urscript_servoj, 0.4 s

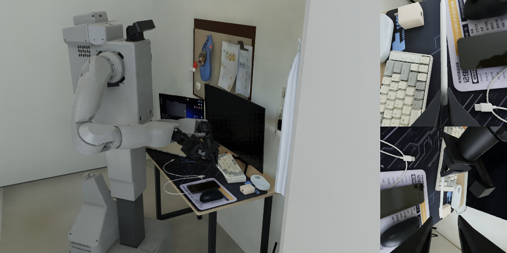R joints -42 -59 77 121 27 -12 29, 460 -47 204, 42 61 -67, 50 46 73, 35. L joints -7 -2 -8 -106 -57 38 64, 509 74 91, 45 -36 -82, -77 -62 -15, 8. Camera 968 -1589 936, -32 88 -34, 94 34 0
servoj([-0.7317, -1.0278, 1.3380, 2.1101, 0.4640, -0.2077, 0.5067]) # right
rq_move(155) # right
servoj([-0.1210, -0.0304, -0.1309, -1.8553, -1.0014, 0.6615, 1.1215]) # left
rq_move(233) # left

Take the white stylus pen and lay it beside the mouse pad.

servoj([-0.7317, -1.0278, 1.3380, 2.1101, 0.4617, -0.2077, 0.5067]) # right
rq_move(153) # right
servoj([-0.0569, -0.0302, -0.1722, -1.7166, -0.9501, 0.6261, 1.0155]) # left
rq_move(255) # left
